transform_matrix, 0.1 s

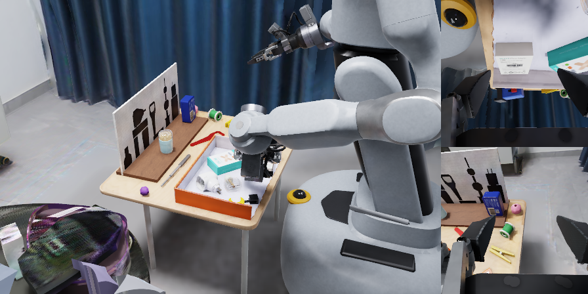R 387 -310 211, 88 14 -46, 11 -99 -10, 73. L 245 60 62, 14 -69 -71, 98 19 1, 79. Camera -54 1102 756, 32 -80 -51, -93 -36 -1
right matrix: 0.468 0.110 0.877 0.387 -0.034 -0.989 0.142 -0.310 0.883 -0.096 -0.460 0.211; gripper: 0.073
left matrix: -0.132 0.981 0.141 0.245 0.697 0.193 -0.691 0.060 -0.705 0.007 -0.709 0.062; gripper: 0.079

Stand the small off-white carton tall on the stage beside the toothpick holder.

right matrix: 0.468 0.110 0.877 0.387 -0.033 -0.989 0.142 -0.311 0.883 -0.096 -0.460 0.211; gripper: 0.074
left matrix: -0.133 0.982 0.137 0.238 0.695 0.191 -0.693 0.056 -0.706 0.003 -0.708 0.056
